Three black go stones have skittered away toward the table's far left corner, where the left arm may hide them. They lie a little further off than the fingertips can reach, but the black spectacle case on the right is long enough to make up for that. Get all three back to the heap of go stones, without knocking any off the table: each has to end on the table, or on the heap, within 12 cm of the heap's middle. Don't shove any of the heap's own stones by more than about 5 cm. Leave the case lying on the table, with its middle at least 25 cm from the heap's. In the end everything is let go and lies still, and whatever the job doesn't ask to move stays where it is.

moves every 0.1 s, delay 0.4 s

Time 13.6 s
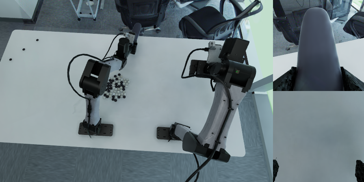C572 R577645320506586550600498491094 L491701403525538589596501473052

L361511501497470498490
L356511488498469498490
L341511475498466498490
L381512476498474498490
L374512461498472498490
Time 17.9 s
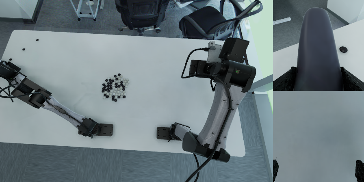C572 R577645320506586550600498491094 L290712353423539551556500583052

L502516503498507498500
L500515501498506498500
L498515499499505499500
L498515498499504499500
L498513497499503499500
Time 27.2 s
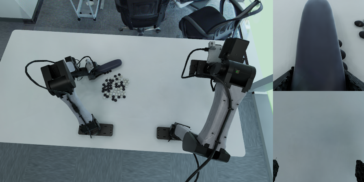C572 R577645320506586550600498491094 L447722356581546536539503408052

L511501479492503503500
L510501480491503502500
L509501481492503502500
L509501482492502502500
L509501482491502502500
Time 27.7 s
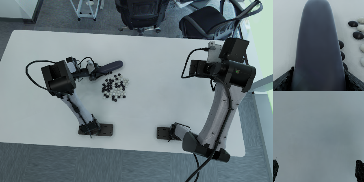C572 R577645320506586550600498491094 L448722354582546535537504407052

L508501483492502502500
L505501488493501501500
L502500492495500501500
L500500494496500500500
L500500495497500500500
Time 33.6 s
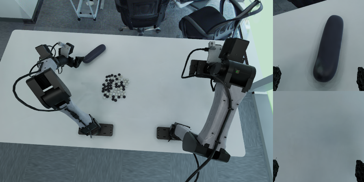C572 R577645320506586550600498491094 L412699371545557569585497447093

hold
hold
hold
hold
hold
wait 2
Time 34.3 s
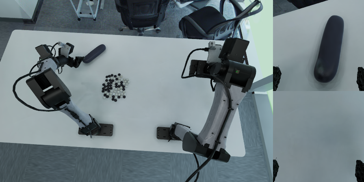C572 R577645320506586550600498491094 L411699371544557569585498447093

done
